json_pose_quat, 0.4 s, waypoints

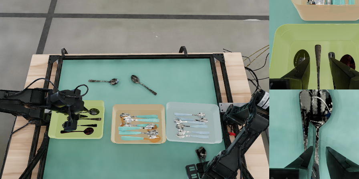R -234 -302 45, 2 -4 -100, -18 98 -4, 16. L 7 234 98, 1 -59 -80, -100 -1 0, 26. Camera -290 -16 1016, 42 2 -91, 0 -100 -2
{"right": {"position": [-0.234, -0.302, 0.045], "rotation": [0.007, -0.090, 0.996, -0.022], "gripper": 0.016}, "left": {"position": [0.007, 0.234, 0.098], "rotation": [0.220, 0.674, -0.669, 0.223], "gripper": 0.026}}

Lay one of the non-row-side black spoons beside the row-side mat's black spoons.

{"right": {"position": [-0.235, -0.304, 0.012], "rotation": [0.010, -0.079, 0.996, -0.040]}, "left": {"rotation": [0.220, 0.673, -0.670, 0.223], "gripper": 0.027}}
